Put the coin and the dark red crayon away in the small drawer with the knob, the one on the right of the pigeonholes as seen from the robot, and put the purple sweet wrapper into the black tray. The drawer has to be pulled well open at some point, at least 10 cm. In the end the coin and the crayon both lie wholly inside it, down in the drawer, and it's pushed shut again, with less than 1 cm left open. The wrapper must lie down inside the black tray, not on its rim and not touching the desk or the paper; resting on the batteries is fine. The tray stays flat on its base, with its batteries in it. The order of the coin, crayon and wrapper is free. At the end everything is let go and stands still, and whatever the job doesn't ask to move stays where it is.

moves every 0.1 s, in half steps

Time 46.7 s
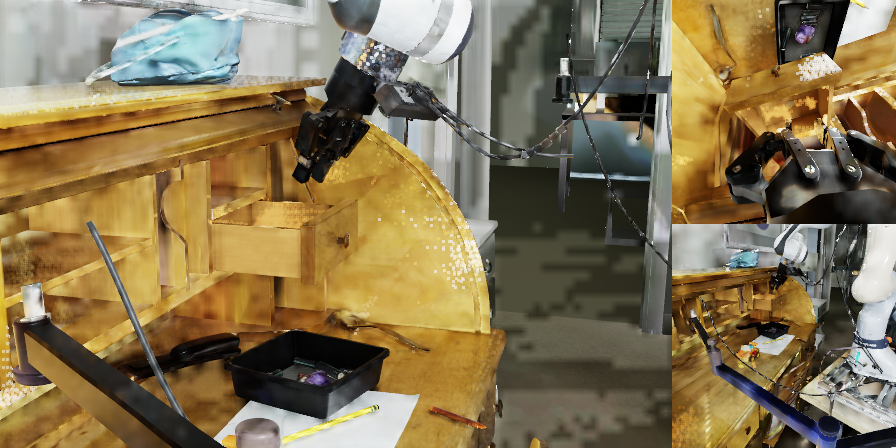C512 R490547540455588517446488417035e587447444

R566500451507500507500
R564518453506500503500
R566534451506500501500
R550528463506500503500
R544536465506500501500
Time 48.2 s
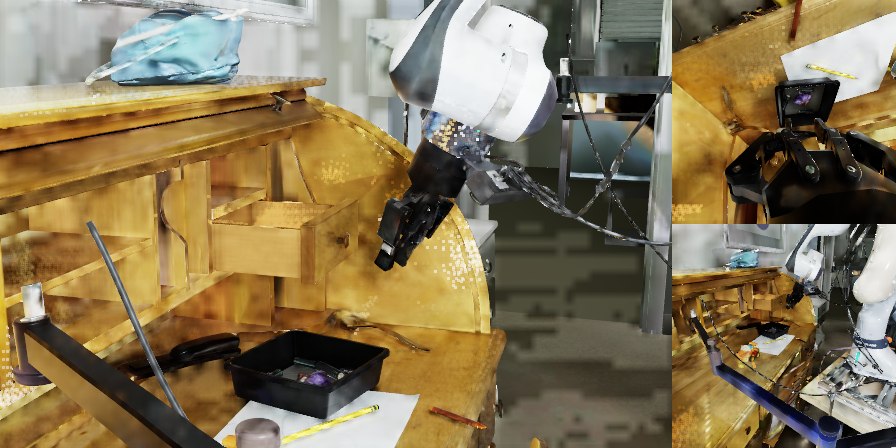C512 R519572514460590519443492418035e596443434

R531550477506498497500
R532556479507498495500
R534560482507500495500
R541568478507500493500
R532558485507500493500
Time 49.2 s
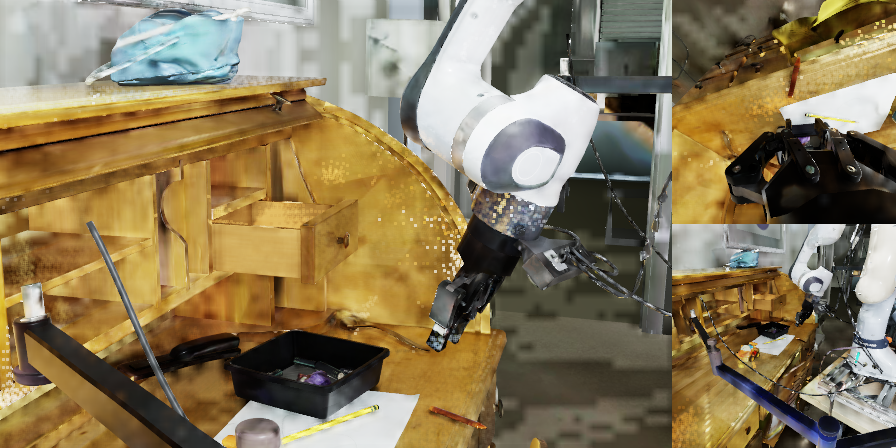C512 R534594499465591519442494419035e588445438

R516550500507500491500
R514544502505500491500
R512540503505500491500
R508534503505498492500
R504528504505498494500
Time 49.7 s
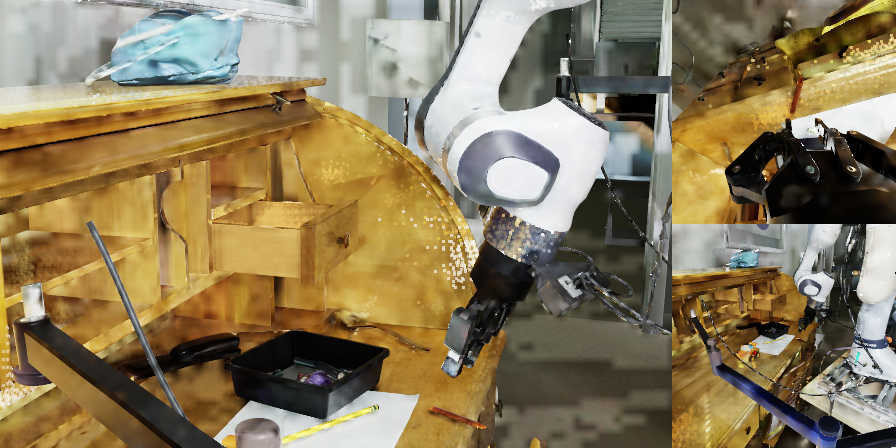C512 R539600496468592520441497419035e583447442

R501524506505498494500
R497522506
R495522506
R495522506
R495520508
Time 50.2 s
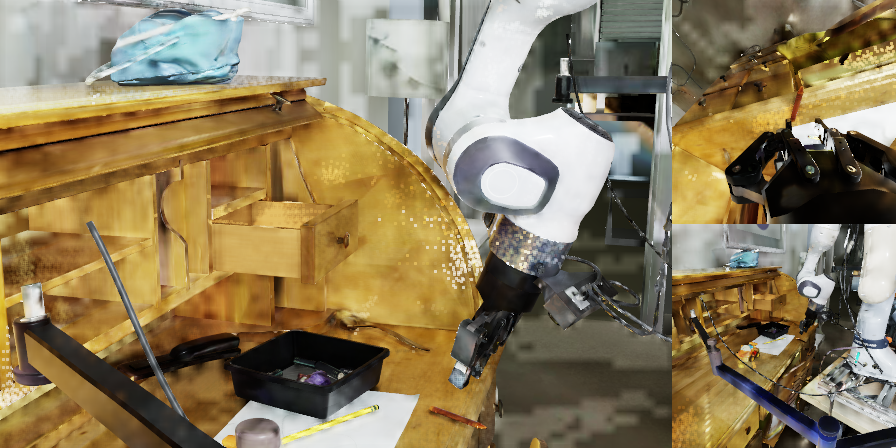C512 R541603494469593521442498419035e581448443

R493516509
R491512511
R491508513
R489508513
R489506513
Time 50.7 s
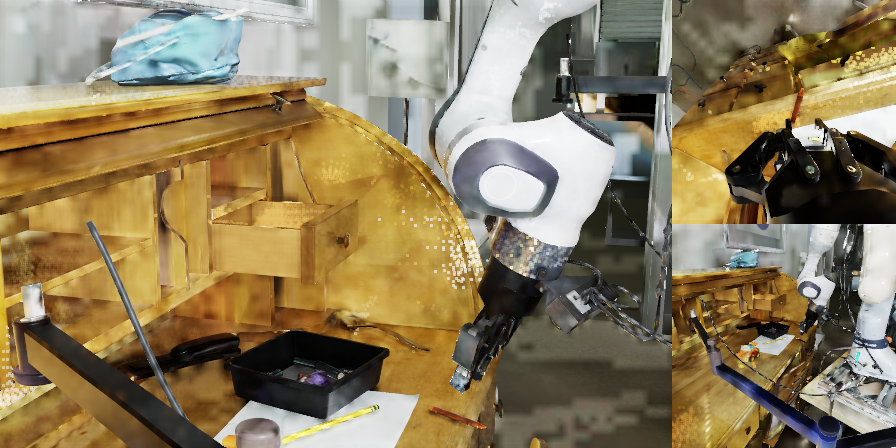C512 R541604494469593521442498419035e581448443

R491508511
R495506509
R499506506
hold
hold
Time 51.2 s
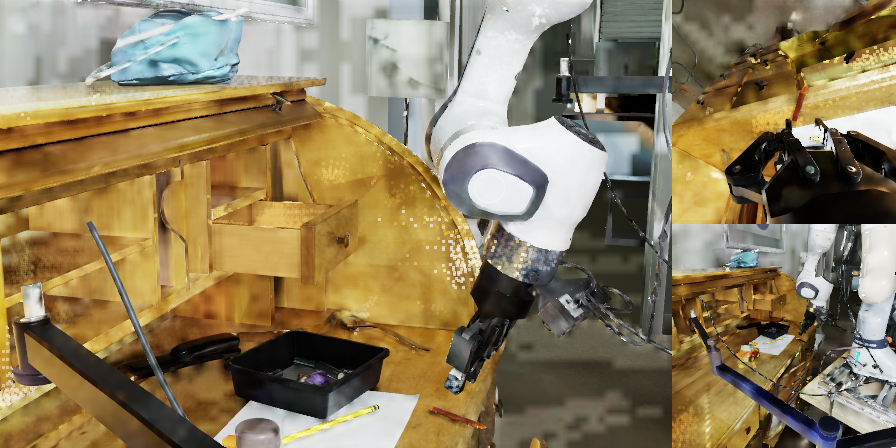C512 R540605496469593522442500419035e578450444

R502496498
R502494498
R502494498
R502494498
R502494498
R502494498
R500494498
R500494498
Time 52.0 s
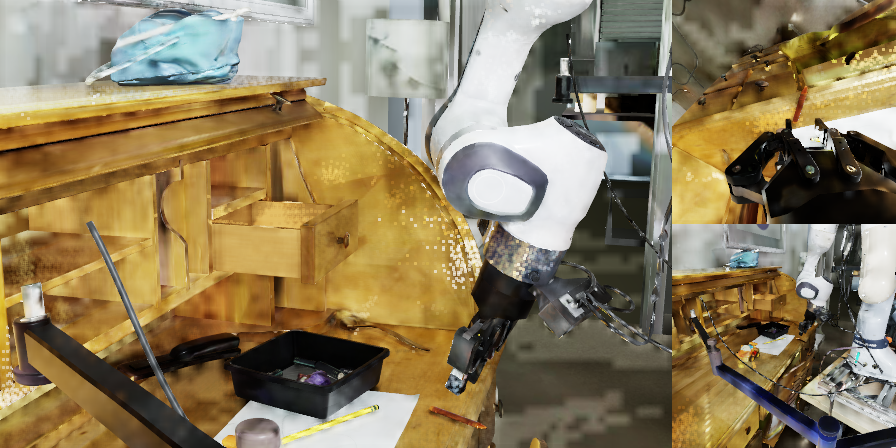C512 R540605496470593522442500419035e578450444

R500496498
R500496498
R500498496
R500500496
R503502494
R503502494
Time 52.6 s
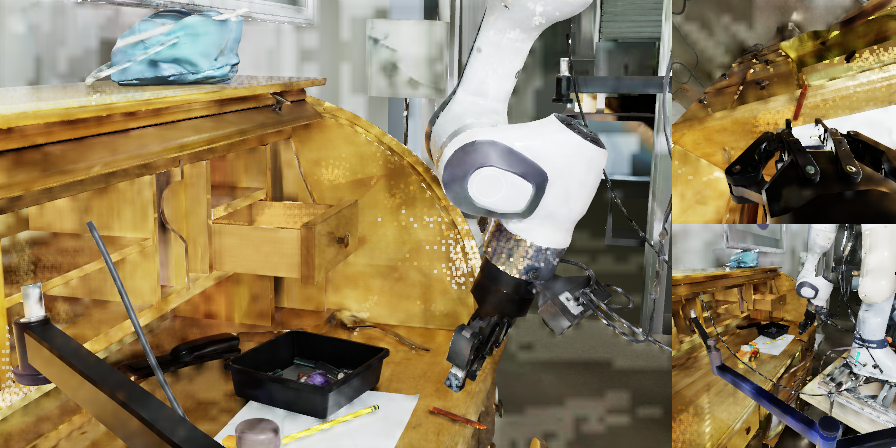C512 R540605496469593522442500419035e579449444

R500502496
hold
hold
hold
R494530503498502500500
R489560507498504500500
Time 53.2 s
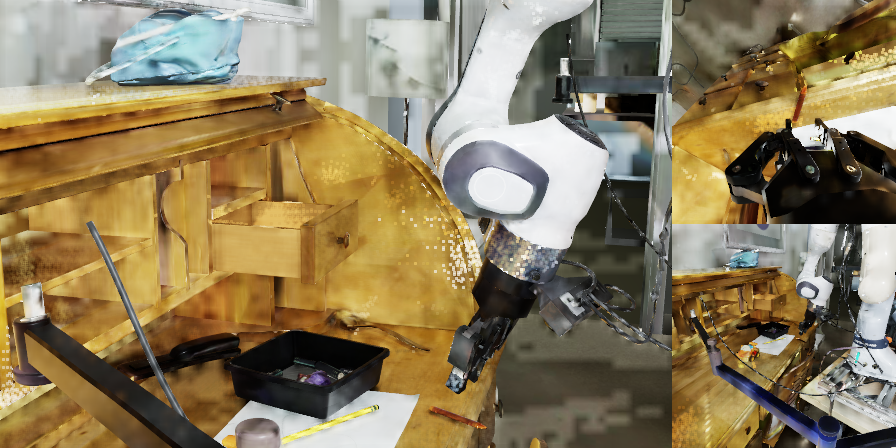C512 R540605495469593522441500419035e578450444

R489566509
R494568513
R496562520
R496550522
R496542522
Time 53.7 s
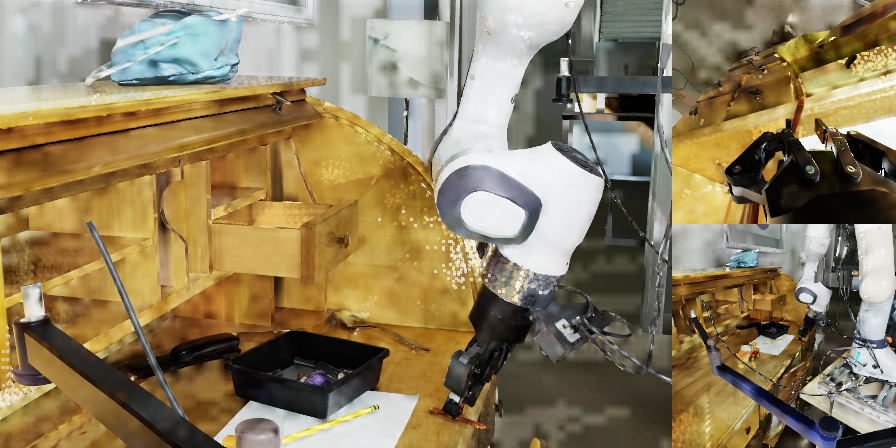C512 R539613494470593521440498420035e572453447

R496532520e459526506
R498526520e466520502
R496520518
R496518516
R496516516502500500466
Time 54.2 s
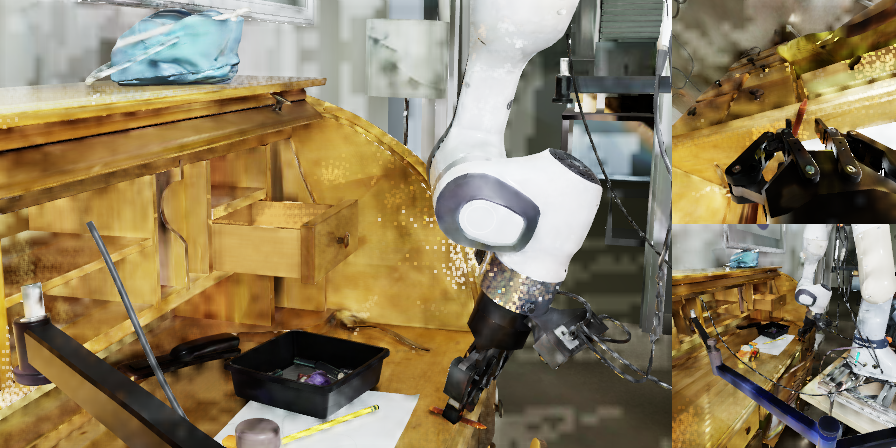C512 R539615494470593521441499419035e569455447

R496516516502502500466
R498516514502502500469
R499512508500500498478
R500508504500500498488
R500506502500500498491
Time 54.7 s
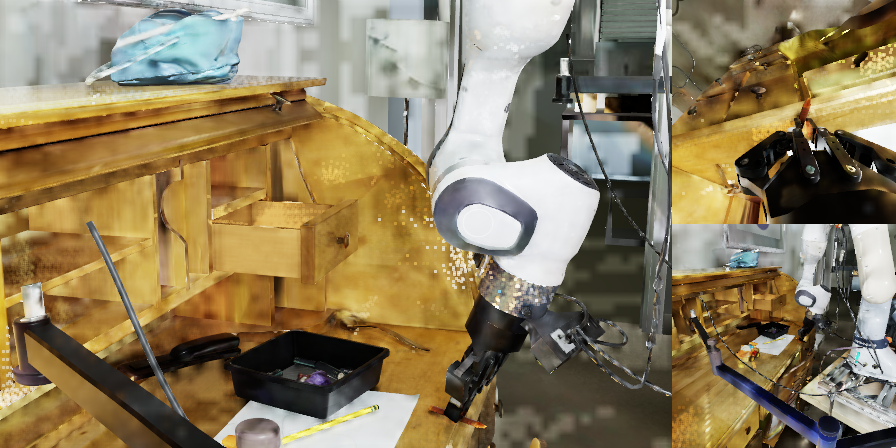C512 R538616496469593522440500420009e567456447

R502506500500500498491
R502506500500500498491
R502506500
R502506500
R502506500
R502506500
R502496500
R502486500
R506466497
R511448495
R513428489
R512410485
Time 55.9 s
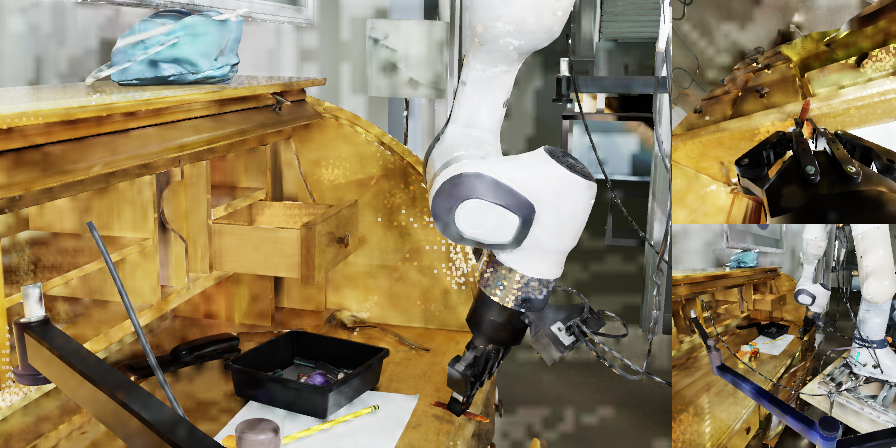C512 R539613497472593523440501420009e569455446

R510420483
R510436485
R513454487
R515468490
R515474490
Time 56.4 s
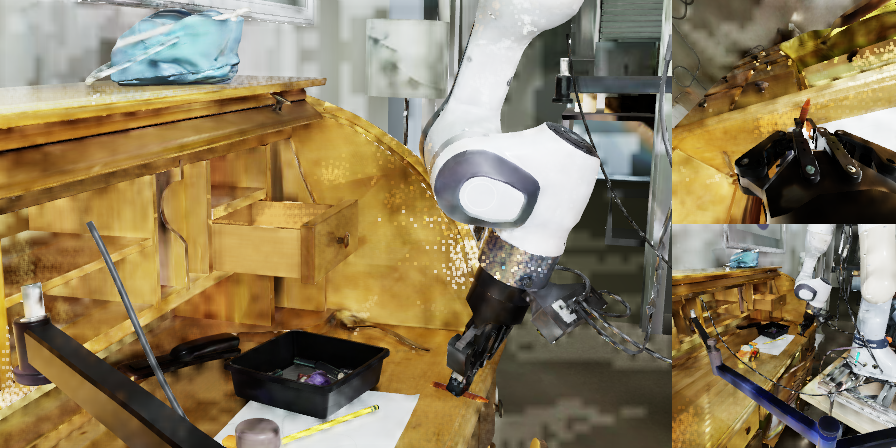C512 R539607496471593523440501420009e575451444

R513476491
R509476493
R502476496
R498482498
R498490500
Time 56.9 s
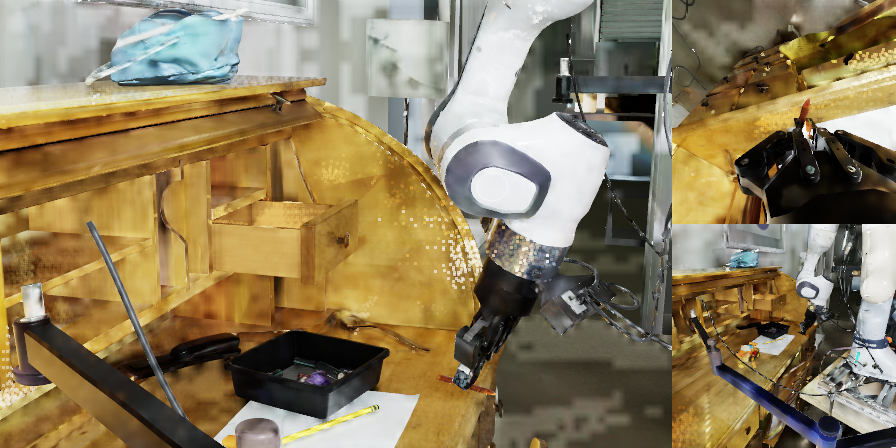C512 R541604495470593522440500420009e579449443

hold
R500504500
R500508500
R500508502
R500508502
R500508502
R500508502
R498506502
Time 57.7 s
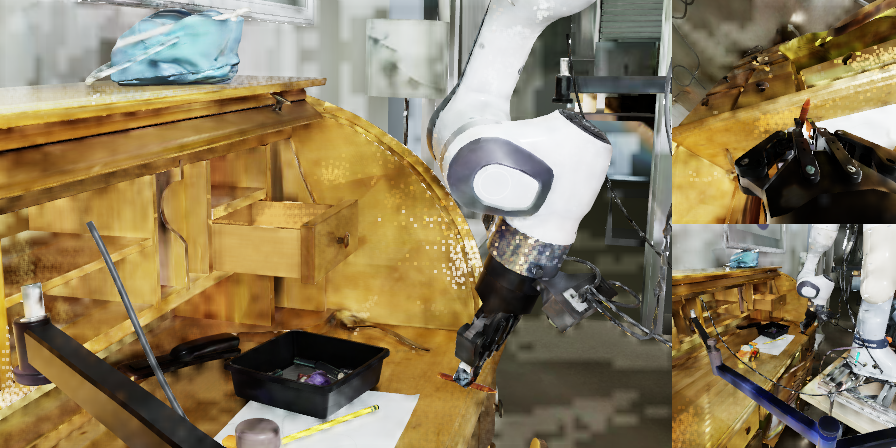C512 R541603495470593522440500420009e580449442

R498506504
R496502504
R494500503
R494500503
R496500504
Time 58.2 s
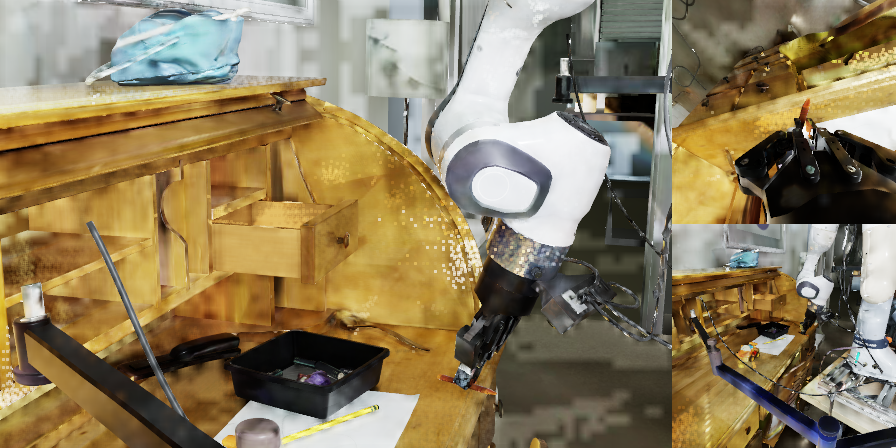C512 R541604495470593522440500420009e579449443

hold
hold
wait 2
R481460512500500502492
R461422524500498504492
R446384534
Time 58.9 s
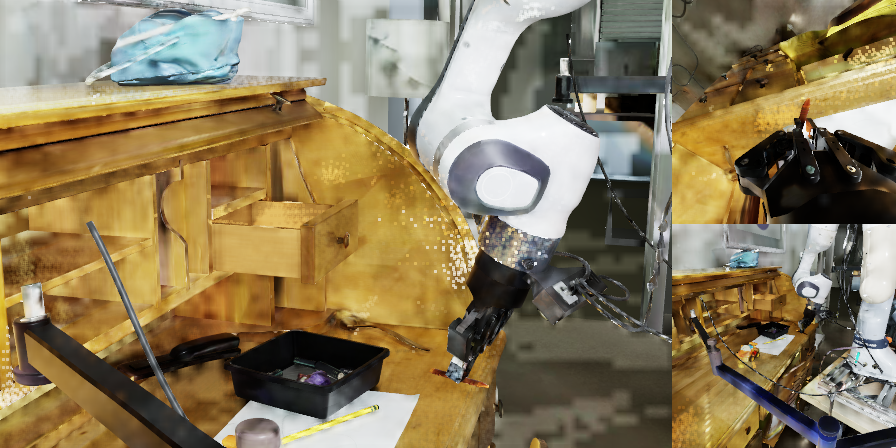C512 R538601498470593521441499419009e580448442

R439356540501500506492e627454426
R441338538501500508492e649452410
R461364524499502508492e634460418
R457350523499502508500e635464406
R451336521497502508500e628470396
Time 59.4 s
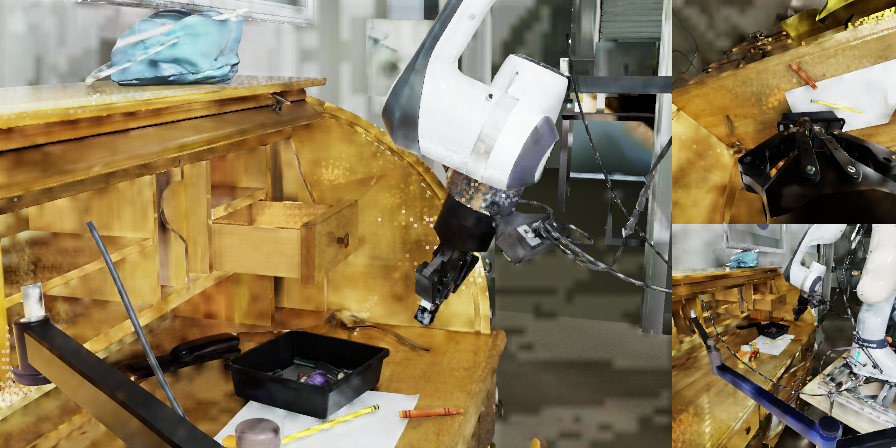C512 R527585506467592522443499418000e590444437

R500500500500500500500
R500500500500500500500
R517528496
R517532496
R510520501
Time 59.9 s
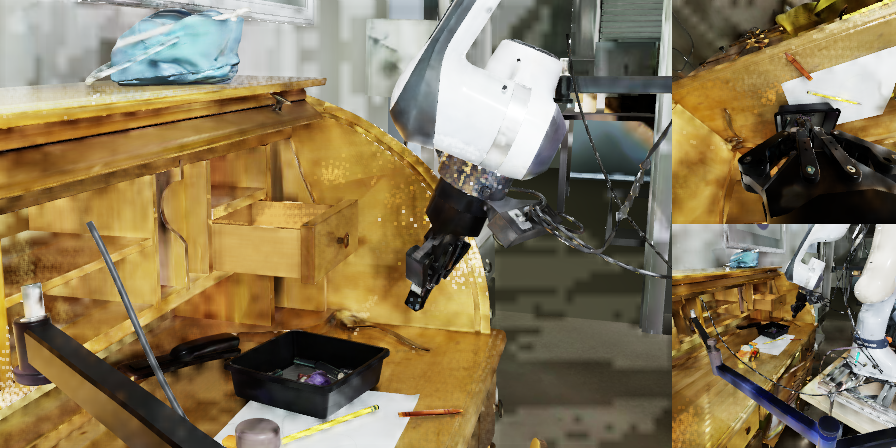C512 R526583506466592521442497418000e593443435

R506508503
R502502504
R504500504
R504500502
hold
